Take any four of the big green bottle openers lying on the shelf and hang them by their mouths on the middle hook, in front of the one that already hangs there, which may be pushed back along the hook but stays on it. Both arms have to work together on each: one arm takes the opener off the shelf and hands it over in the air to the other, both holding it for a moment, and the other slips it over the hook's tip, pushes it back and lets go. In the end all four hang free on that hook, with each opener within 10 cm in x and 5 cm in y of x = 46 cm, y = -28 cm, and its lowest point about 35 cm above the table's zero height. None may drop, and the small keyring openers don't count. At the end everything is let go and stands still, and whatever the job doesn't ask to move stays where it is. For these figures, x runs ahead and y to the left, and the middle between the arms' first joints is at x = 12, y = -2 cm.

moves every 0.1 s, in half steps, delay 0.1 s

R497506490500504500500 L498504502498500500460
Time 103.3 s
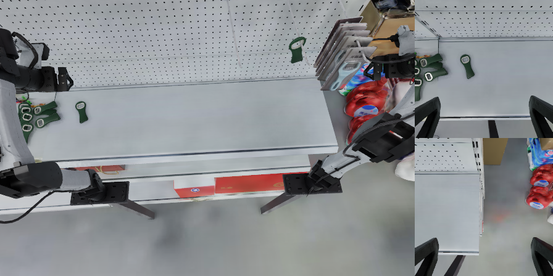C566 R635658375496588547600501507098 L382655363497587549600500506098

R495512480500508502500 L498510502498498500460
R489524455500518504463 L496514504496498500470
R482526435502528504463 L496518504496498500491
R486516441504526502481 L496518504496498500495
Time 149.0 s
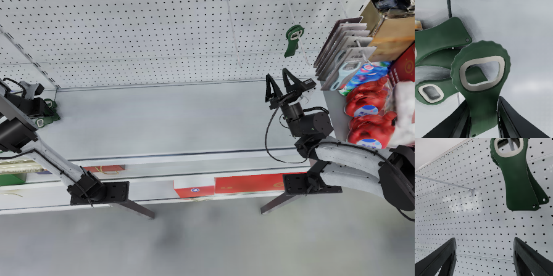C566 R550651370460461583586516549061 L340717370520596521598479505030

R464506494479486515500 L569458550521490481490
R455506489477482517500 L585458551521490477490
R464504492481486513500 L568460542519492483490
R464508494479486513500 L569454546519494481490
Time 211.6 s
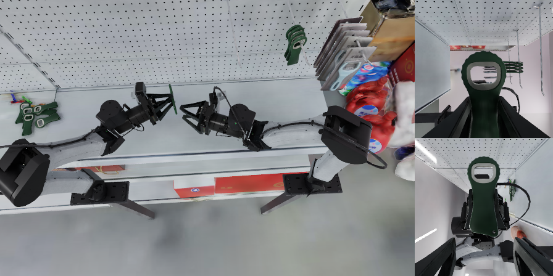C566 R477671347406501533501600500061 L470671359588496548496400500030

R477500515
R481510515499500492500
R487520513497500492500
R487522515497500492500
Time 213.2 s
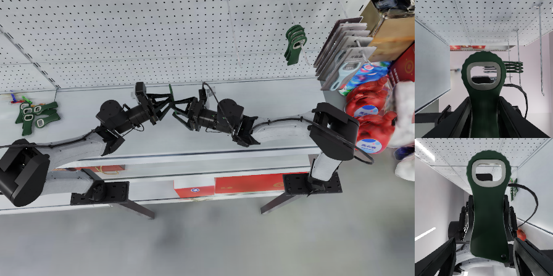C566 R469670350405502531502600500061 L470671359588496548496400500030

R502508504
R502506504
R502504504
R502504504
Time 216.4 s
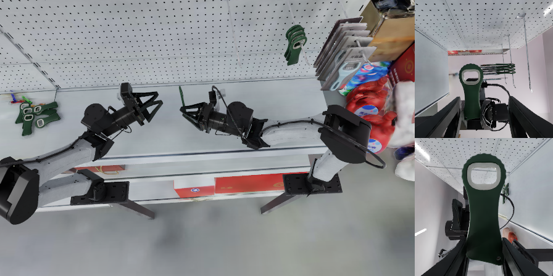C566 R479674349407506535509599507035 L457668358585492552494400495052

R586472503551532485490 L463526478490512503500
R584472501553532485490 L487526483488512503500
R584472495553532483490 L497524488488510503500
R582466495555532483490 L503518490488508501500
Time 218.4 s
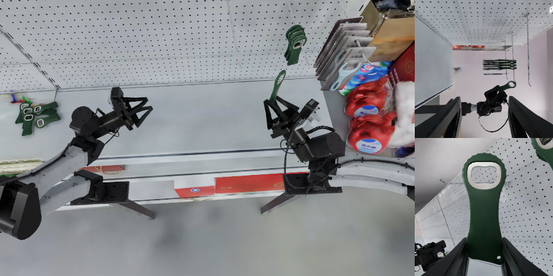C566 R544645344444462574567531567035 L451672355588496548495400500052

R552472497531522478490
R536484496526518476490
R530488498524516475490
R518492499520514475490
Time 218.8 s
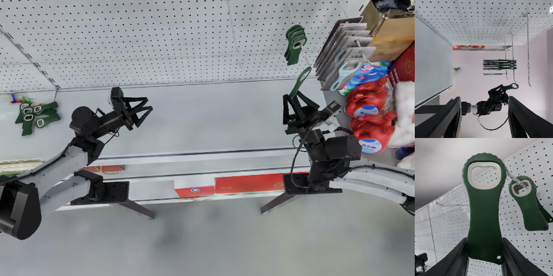C566 R554638344452452574576519562035 L451672355588496548495400500052

R520490503517514477490
R512490499513508483490
R506492504509508485490
R501492510505506486490
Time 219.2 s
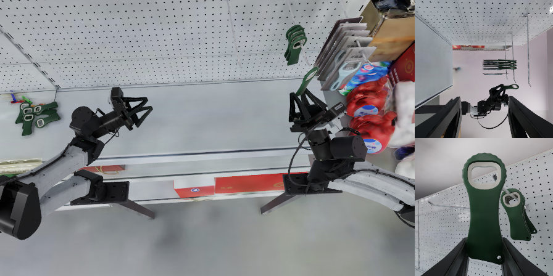C566 R559637345455450574583508556035 L451672355588496548495400501052

R503490514503508488490
R503486514502508492490
R497486510500504494490
R495490512498504494490
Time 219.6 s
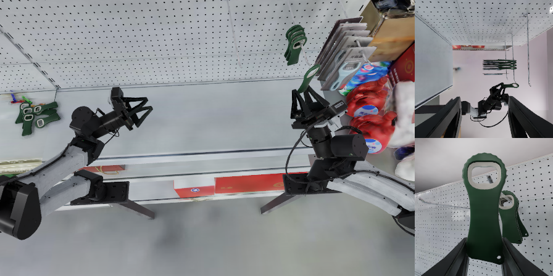C566 R560637347457451576586503551035 L451672355588496548495400501052

R497488514498506494490
R499488512500504496490
R498490508
R496492502
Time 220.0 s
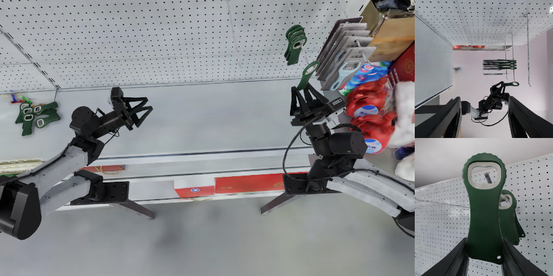C566 R561637349458452577588501548035 L451672355588496548495400501052

R494490498
R494490498
R496492498
R498494500
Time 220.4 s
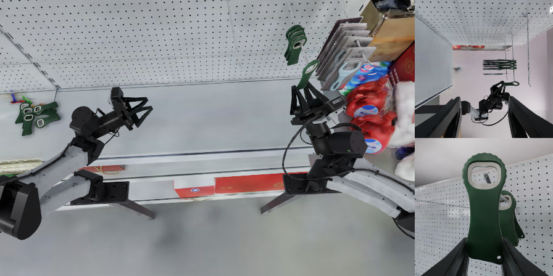C566 R560636350458452577588501548035 L451672355588496548495400501052

hold
hold
hold
hold
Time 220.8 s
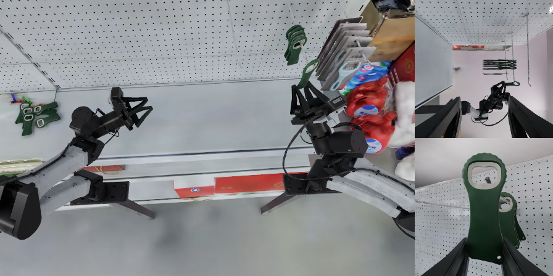C566 R560635349458452577588500548035 L451671355588496548495400500052

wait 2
R500498504498502500490
R499498510498504498490
R501498516496508498490
R503502520496510496490
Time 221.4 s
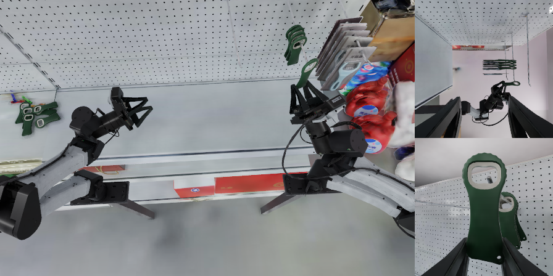C566 R559635350457453577588500548035 L451671355588496548495400500052

R506508524496512496490
R510512529494514494490
R506514538496514496490
R503512548500514500490
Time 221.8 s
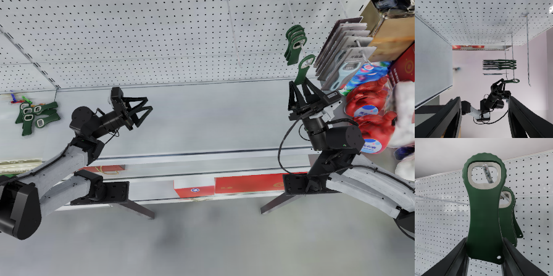C566 R560637354460457581590498543035 L451671355588496548495400500052

R502504534504508502490
R502496528509504509490
R503490520513500511490
R501492524513500511490
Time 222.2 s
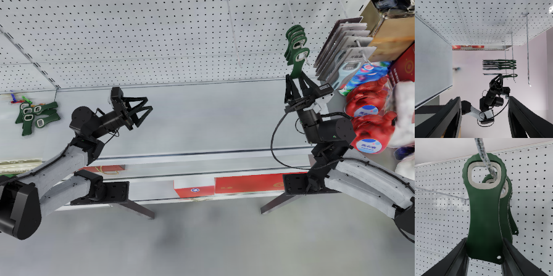C566 R559639362464459584593496537035 L451671355588496548495400500052

R503496522511500511490
R505492508511498513490
R506492504511498511490
R508494504509500509490
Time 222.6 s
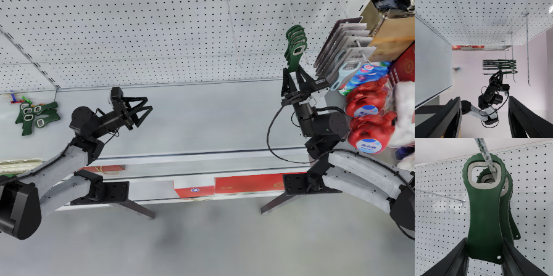C566 R558639367466456583593496536035 L451671355588496548495400500052

R508498506509500509490
R507500508507500508490
R508498504507500508490
R508498499508500506490
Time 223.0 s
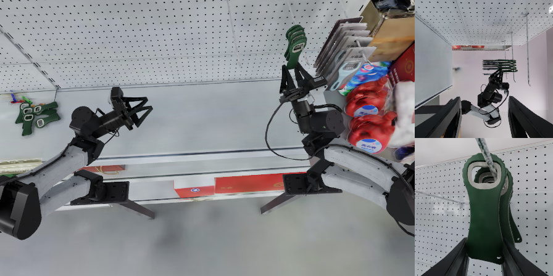C566 R558640369467454582593497535035 L451671355588496548495400500052

R506500494504500504490
R508500493
R508502493
R508502493
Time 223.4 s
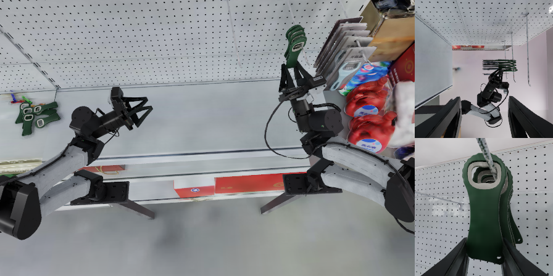C566 R557640370468453582593497535035 L451671355588496548495400500052

R508504495
R506504496
R504502498
hold
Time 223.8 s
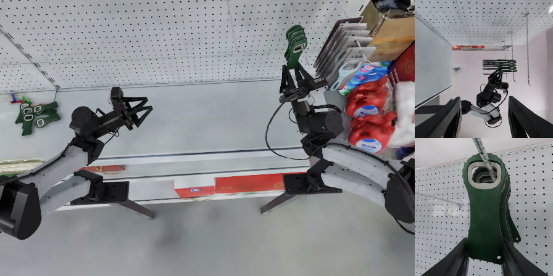C566 R558640369468452581593498536035 L451671355588496548495400500052

hold
hold
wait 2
R500500500500500500527
R500500500500500500527
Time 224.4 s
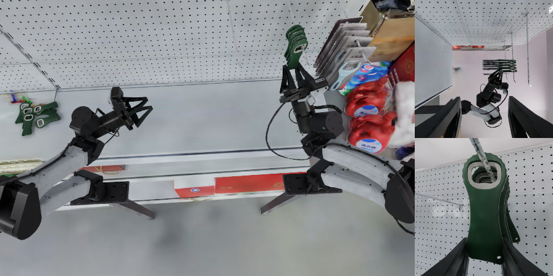C566 R558640369468451581593498536036 L451671355588496548495400500052

R500500500500500500524
hold
hold
hold
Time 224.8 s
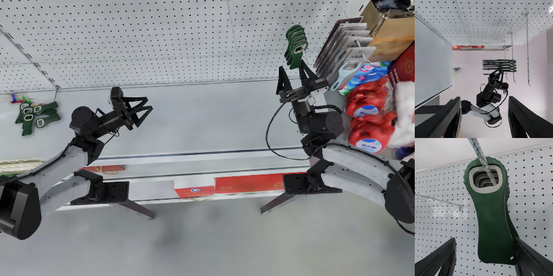C566 R558640369468451581593498536061 L451671355588496548495400500052

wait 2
R502508494
R505514488
R508528470
R509534456498498500500
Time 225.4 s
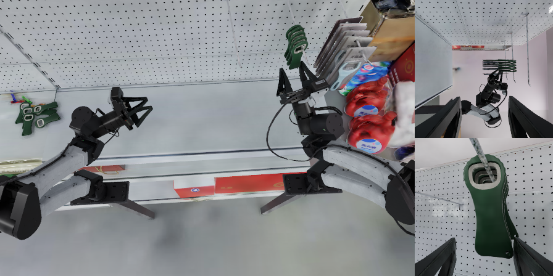C566 R559641368468451581593498536061 L451671355588496548495400500052

R494530441494490498500
R482520439490486495500
R478518461489490491500
R471530476483492485500
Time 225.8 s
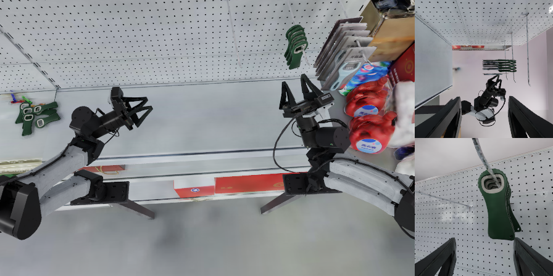C566 R560641357464448577590502543061 L451671355588496548495400500052

R465540490479494481500
R463530484481490483500
R471518486487492485500
R479508489489496487500
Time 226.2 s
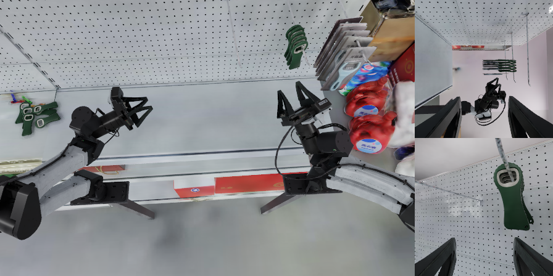C566 R555645353457455578587502549061 L451671355588496548495400500053

R483500491493496492500
R485494487494496494500
R487492487494496494500
R487490485496496496500
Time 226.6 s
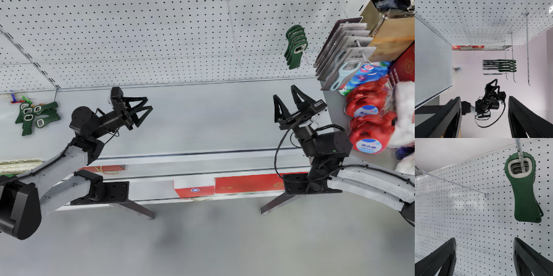C566 R553647351452460578585501552061 L451671355588496548495400500053

R489488487496496496500
R492490494
R496488496
R498486498
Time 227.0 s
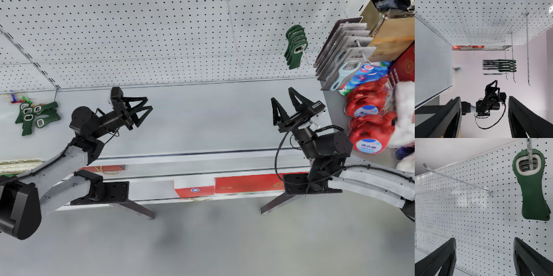C566 R551647349450462578584501554061 L451671355588496548495400500053

R498484496
R500484496
R500482496
R500486498
